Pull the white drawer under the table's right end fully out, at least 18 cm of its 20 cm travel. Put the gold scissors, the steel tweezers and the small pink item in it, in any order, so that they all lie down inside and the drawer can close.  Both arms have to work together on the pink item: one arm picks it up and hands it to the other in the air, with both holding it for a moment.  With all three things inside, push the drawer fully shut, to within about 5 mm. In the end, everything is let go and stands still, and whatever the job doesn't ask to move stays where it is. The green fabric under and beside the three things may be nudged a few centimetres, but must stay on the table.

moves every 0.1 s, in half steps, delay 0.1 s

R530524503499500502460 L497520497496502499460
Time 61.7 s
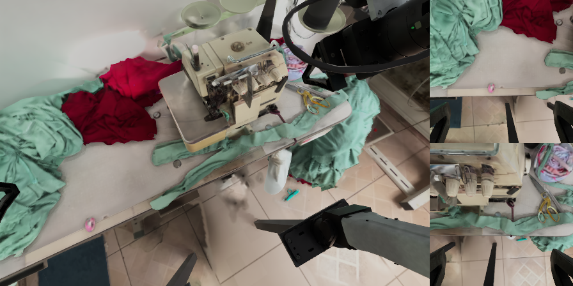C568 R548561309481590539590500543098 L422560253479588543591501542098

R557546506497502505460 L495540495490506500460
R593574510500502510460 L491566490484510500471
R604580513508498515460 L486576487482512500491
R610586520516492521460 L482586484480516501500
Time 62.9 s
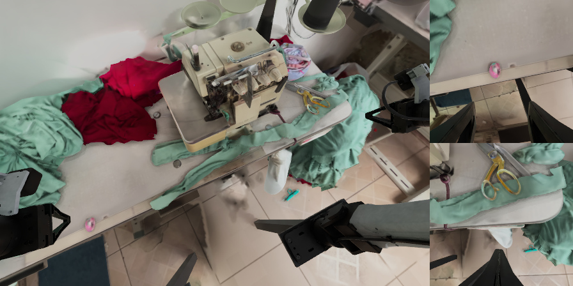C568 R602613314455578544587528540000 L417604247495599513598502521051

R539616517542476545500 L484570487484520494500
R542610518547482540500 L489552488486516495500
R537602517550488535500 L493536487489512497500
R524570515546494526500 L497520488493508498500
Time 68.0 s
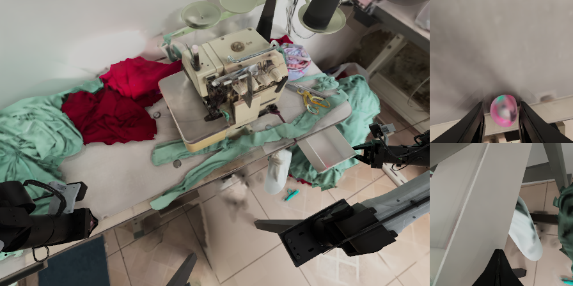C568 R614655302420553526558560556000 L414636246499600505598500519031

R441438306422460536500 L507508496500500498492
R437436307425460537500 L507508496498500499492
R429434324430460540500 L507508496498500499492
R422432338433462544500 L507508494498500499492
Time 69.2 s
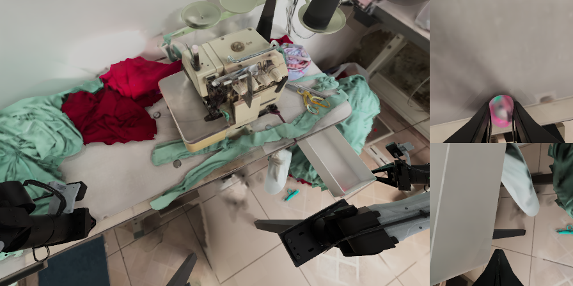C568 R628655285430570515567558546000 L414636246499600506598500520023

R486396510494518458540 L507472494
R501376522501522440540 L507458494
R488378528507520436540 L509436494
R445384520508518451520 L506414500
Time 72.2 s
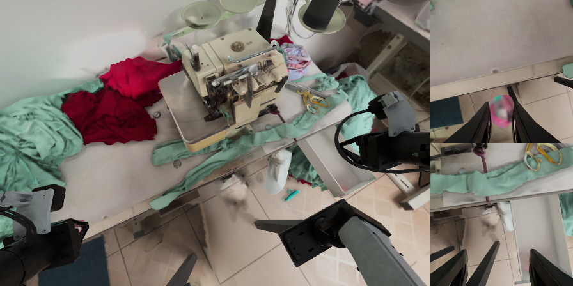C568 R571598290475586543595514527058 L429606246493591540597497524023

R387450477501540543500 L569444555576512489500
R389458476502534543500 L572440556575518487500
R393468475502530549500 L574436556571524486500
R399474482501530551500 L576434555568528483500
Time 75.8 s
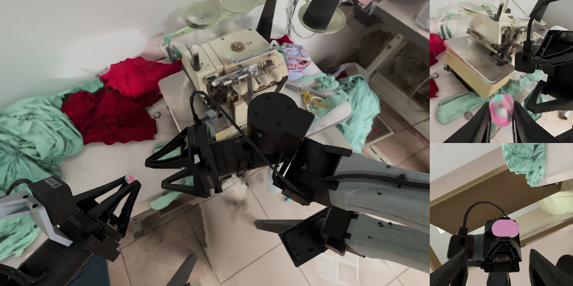C568 R475575266403510479518590461058 L464577264547527584586465462023

R482510492
R461516483
R446518481
R443506487
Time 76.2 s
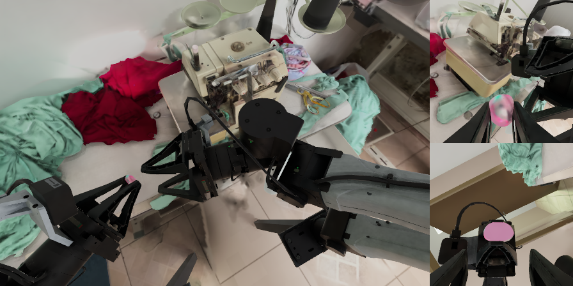C568 R471579263404514476522589460058 L464577264547527584586465462023

R451486500501506506500
R458476504502506508500
R472478505500506508500
R485484506499504504500
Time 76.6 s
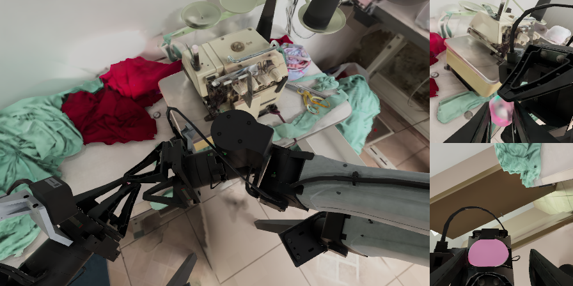C568 R464579262403513478521590462058 L464577264547527584586465463023

R491486506497504505494
R493486504497502503494
R493486504497502503488
R495488503497502503488
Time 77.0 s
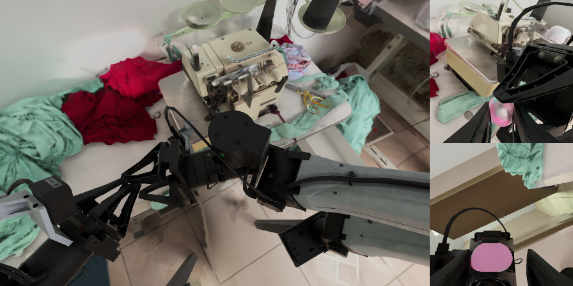C568 R464579262403512479520590461049 L464577264547527584586465463023

R494490501499502502488
R496496501499500502488
R498498500498500500488
R500498500500500502488
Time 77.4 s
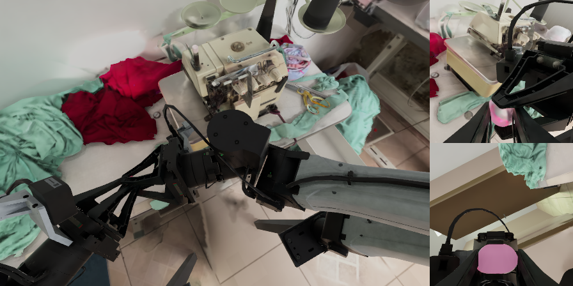C568 R463578263403512479519590460034 L464577264547527584586466463023

R500496500500500500488
R500496500500500502494
R500498500500500500494
R500498500500500500494
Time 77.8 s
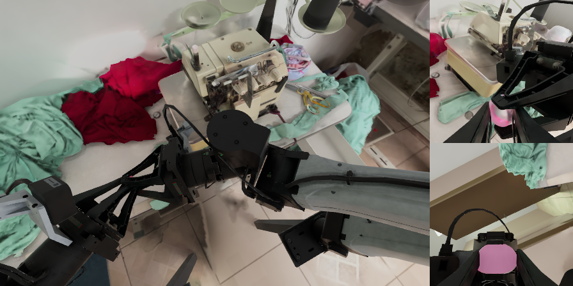C568 R463578263403511479519590460033 L464577264547527584586466463023

R500498500500500500504
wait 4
L500500500501500498528
L500500500501500498528
L500500500500500498516
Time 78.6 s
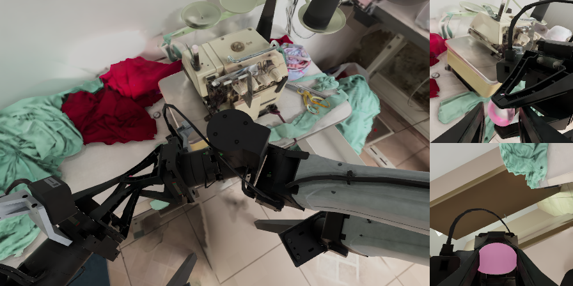C568 R463577263403511479518590460033 L464577265547527584586466463049

R504506499
R504506499
R504506499
R504506499
R504506499
R528502503500498500500 L496500484500504502500
R551498508500496500500 L490496469501506504500
R581498513501500498500 L481490455500504502500
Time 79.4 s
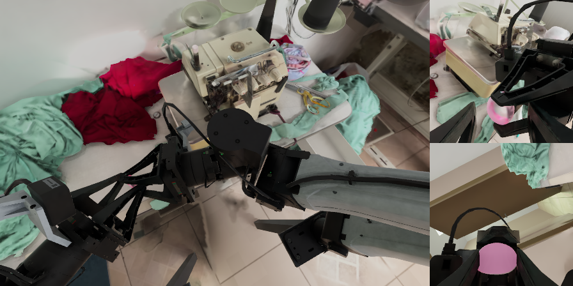C568 R465576263403510480518590460033 L463577263547527584586465463050

R601502516503504497500 L481480447
R617516516521518486500 L476482452497496503540
R628532517539530476500 L471488460493486504540
R645550526562542451500 L457492469483474515529
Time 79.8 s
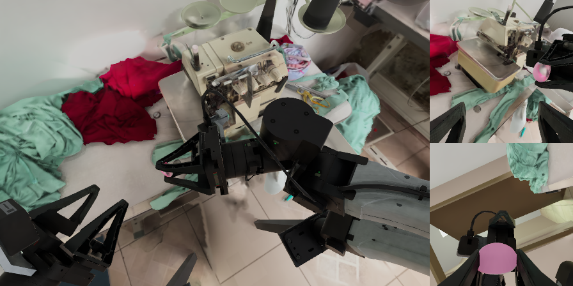C568 R483572267401510490513594467033 L456573257541528587589467468089

R656572539580550431500 L443496477475466525510
R669600550579550402500 L426494484464460538505
R679608556574548385500 L414502485457456542500
R688606558557550389500 L412512485451458541500
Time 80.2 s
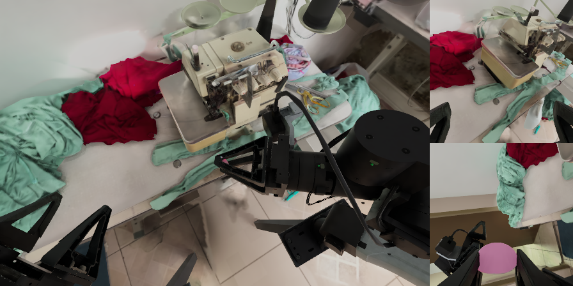C568 R507573273409533526534594501033 L447567255521540589597480487098

R699610553541554401500 L414520485448460540500
R709608551519566413500 L430526485454468532500
R706598547505574422500 L444522481461474526500
R700600541471578427500 L461522483471482517500
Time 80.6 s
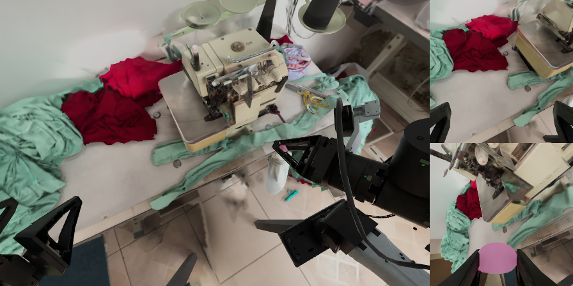C568 R537584284446556563568573495033 L436569255500559581600492505098

R696598535448580431500 L478512485483490513500
R684598526420572444500 L487508489488494509500
R670592519405564458500 L491508490491498506500
R655592511414552470500 L494504493493498506500
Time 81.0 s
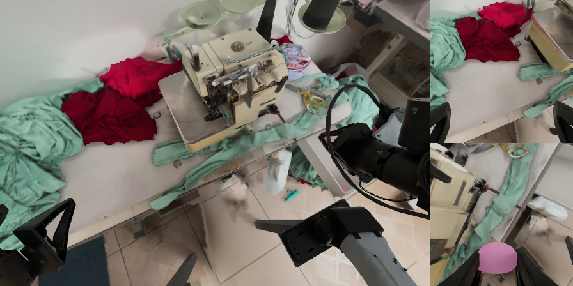C568 R568599292495586550570539440033 L434570254495563577599496509098

R646594505428544475500 L495504495495500505500
R640604498456538474500 L495502495495498505500
R641606504479536466500 L497502497
R631620504495530462500
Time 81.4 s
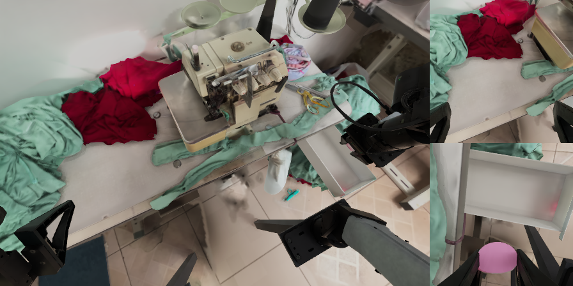C568 R590616293514597519552509415033 L433571253493565576599499510098

R618632503499526463500
R591628510503516470500
R573618519508508475500
R553600524510502481500
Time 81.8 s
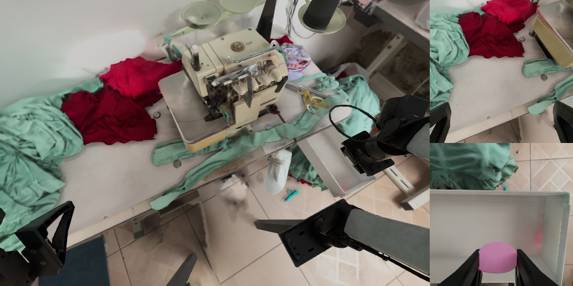C568 R603639291526596512542499409033 L433571253493565575599499510098

R543588522509500485500
R536566522507498488500
R533554516506500490500
R525540508504500493500
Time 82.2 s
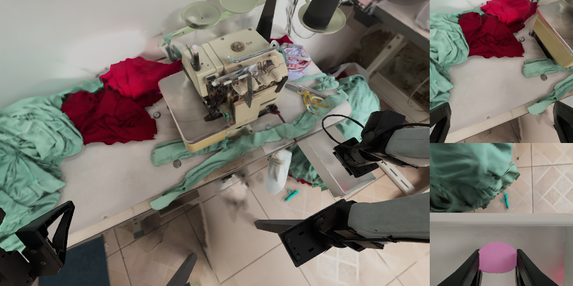C568 R607652295530594515543501409033 L433571253493565575599499510098

R518532500
R508522492
R502516485
R497514480494500500500
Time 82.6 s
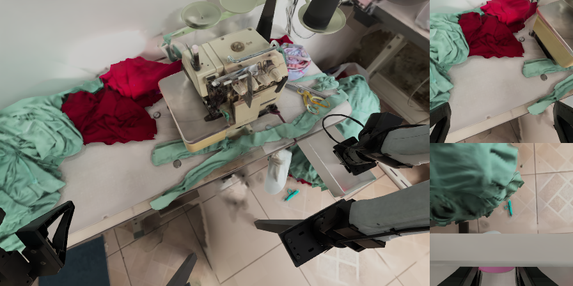C568 R610654297532593518542503410033 L433571253493565575599499510098

R497514480492500502500
R497514480492500502500
R497514480492500502500
R497512480494500501500
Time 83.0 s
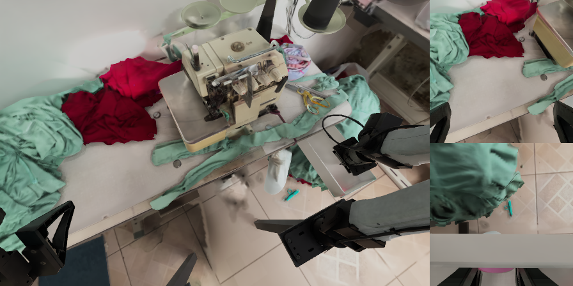C568 R610655297532593518543503410033 L433571253493565575599499510098

R496510484494500501500
R497506488
R499504494
hold
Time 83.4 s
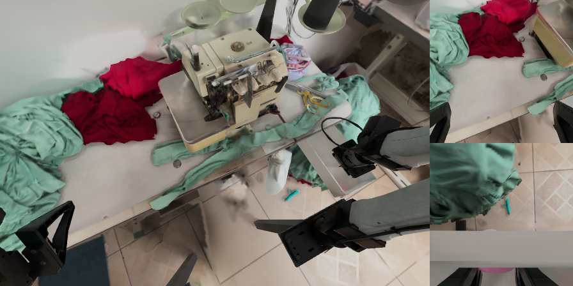C568 R610656295532593516543501410033 L433571253493565575599499510098

hold
R500500498498500500514
R499500496498500500514
R500500498498500500510
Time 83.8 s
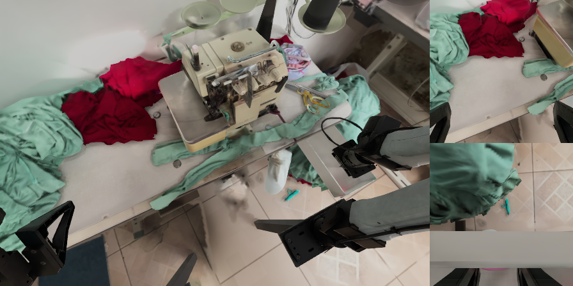C568 R610656295532593516543501410046 L433571253493565575599499510098

hold
hold
hold
R496472501
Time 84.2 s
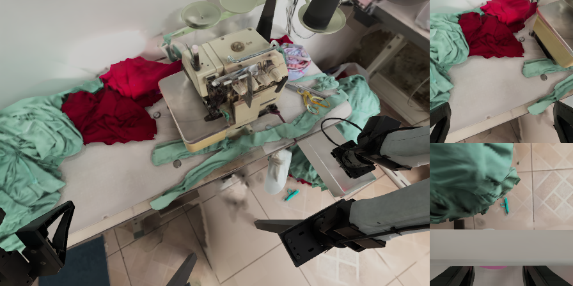C568 R610656294532594515543500410047 L433571253493565575599499510098

R494446500
R492412502
R493394506
R489394515500482502494
